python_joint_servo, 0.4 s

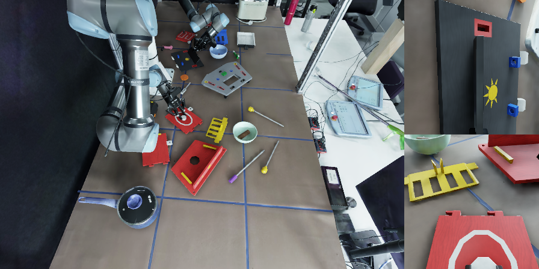R joints -4 -79 117 -117 56 142, 238 -311 26, 54 -42 -73, -62 -79 0, 30. L joints -36 -102 -94 -97 -159 16, 249 316 43, -68 -21 -70, -64 -31 71, 8. Camera 404 -1125 1024, -3 57 -82, 100 7 1
right.servo_j([-0.067, -1.376, 2.043, -2.044, 0.986, 2.482])
right.gripper.move(0.030)
left.servo_j([-0.636, -1.789, -1.641, -1.694, -2.771, 0.283])
left.gripper.move(0.008)

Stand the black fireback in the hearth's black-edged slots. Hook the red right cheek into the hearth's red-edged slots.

right.servo_j([-0.072, -1.381, 2.114, -2.113, 0.985, 2.485])
right.gripper.move(0.000)
left.servo_j([-0.655, -1.773, -1.719, -1.585, -2.780, 0.332])
left.gripper.move(0.000)
